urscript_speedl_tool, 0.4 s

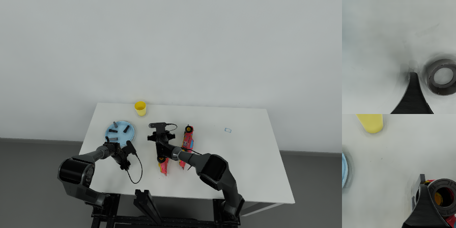R -60 894 498, -6 67 74, 100 0 8, 37. L -269 1009 366, 5 100 4, 56 0 -83, 54. Camera 1023, -1 82 57, 100 1 0

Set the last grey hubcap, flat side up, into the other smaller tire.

speedl(in_tool([-0.009, -0.001, -0.005, 0.00, 0.00, 0.00]), a=5) # right
rq_move(191) # right
speedl(in_tool([0.001, 0.000, 0.001, 0.00, 0.00, 0.00]), a=5) # left
rq_move(116) # left
